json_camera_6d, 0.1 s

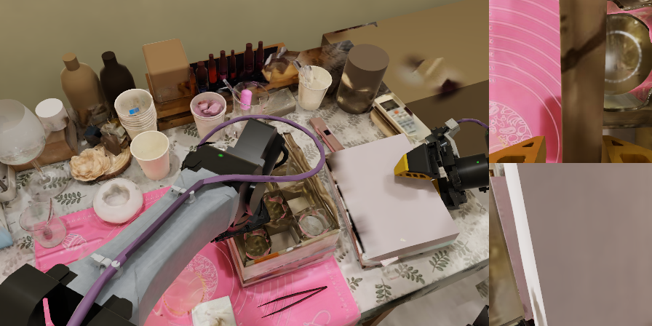R 304 38 752, -84 22 50, 53 51 67, 92. L -26 96 672, -8 30 95, 94 -30 17, 26. Camera 693, 0 -58 -82
{"right": {"position": [0.304, 0.038, 0.752], "rotation": [0.110, -0.831, 0.546, 0.534, 0.513, 0.673], "gripper": 0.092}, "left": {"position": [-0.026, 0.096, 0.672], "rotation": [-0.332, -0.907, 0.257, 0.940, -0.296, 0.170], "gripper": 0.026}}

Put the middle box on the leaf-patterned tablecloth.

{"right": {"position": [0.302, 0.051, 0.754], "rotation": [0.128, -0.772, 0.623, 0.625, 0.550, 0.553], "gripper": 0.092}, "left": {"position": [-0.038, 0.089, 0.628], "rotation": [-0.308, -0.906, 0.290, 0.944, -0.253, 0.212], "gripper": 0.027}}
